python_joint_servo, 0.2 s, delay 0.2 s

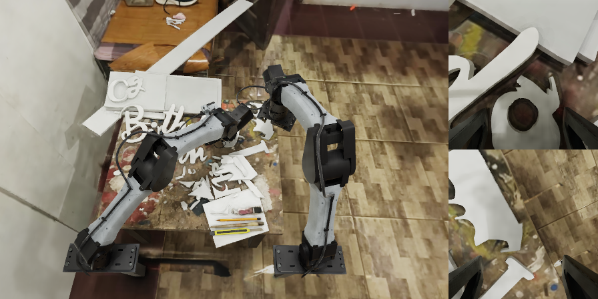R joints 13 120 101 -62 8 40, 436 -232 89, 18 -11 -98, -47 -88 1, 74. L joints -46 151 129 -56 -37 -71, 454 -7 14, 55 30 -78, 50 -87 1, 71. Camera -107 -44 883, 48 -1 -88, 1 -100 1
right.servo_j([0.231, 2.100, 1.762, -1.077, 0.143, 0.705])
right.gripper.move(0.074)
left.servo_j([-0.795, 2.630, 2.256, -0.981, -0.641, -1.246])
left.gripper.move(0.071)

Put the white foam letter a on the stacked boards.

right.servo_j([0.223, 2.094, 1.748, -1.070, 0.134, 0.700])
left.servo_j([-0.805, 2.647, 2.266, -0.998, -0.638, -1.251])
left.gripper.move(0.053)
